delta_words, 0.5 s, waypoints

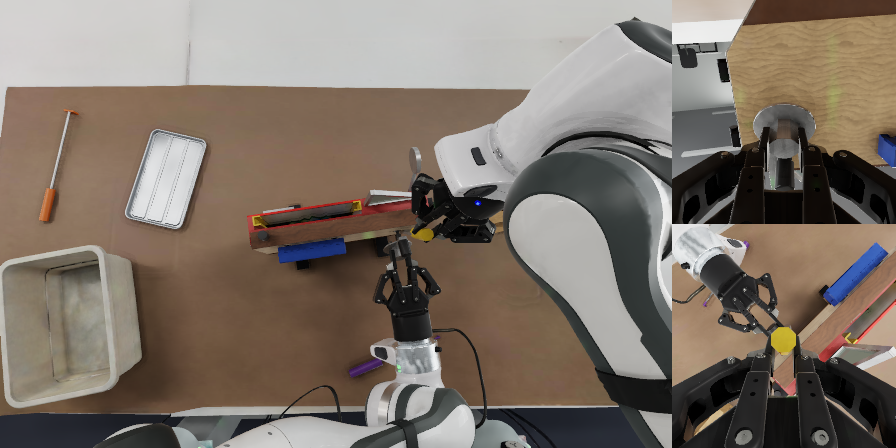R 152 545 63, -27 91 -30, -81 -5 58, 18. L 146 707 33, -14 -1 99, -99 -6 -14, 27. Camera 885, 2 99 13, 100 -3 0

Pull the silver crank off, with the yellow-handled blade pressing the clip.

R left 1 up 2 away 4 tipnear 1 close 18 L right 4 down 7 away 3 tipnear 1 close 27
